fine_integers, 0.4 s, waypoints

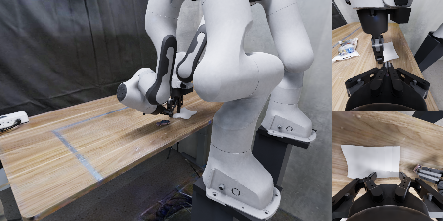R 465 -33 15, -2 7 -100, -19 98 7, 73. L 428 48 51, 0 -84 -54, -100 0 1, 2. Camera -213 734 466, 64 -66 -39, -72 -70 0
46468,-3315,1535,3006,-31146,-1052,7282,42827,4763,5108,16225,-16135,8723,150

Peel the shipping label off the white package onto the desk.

46474,-3749,1598,2819,-31219,-904,6602,42827,4763,5108,16226,-16138,8723,29
